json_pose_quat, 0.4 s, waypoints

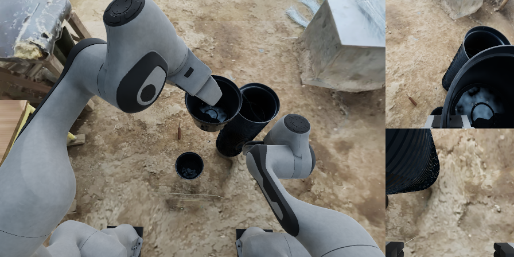R 334 -308 320, 0 0 -100, 0 -100 0, 78. L 414 -27 657, 19 -35 -92, -70 -71 13, 3. Camera 79 -36 1104, 42 2 -91, 2 -100 -2
{"right": {"position": [0.334, -0.308, 0.320], "rotation": [0.001, -1.000, -0.002, 0.001], "gripper": 0.078}, "left": {"position": [0.414, -0.027, 0.657], "rotation": [0.132, 0.910, -0.361, 0.158], "gripper": 0.003}}

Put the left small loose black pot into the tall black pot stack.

{"left": {"position": [0.477, -0.164, 0.643], "rotation": [0.111, 0.907, -0.365, 0.177], "gripper": 0.000}}
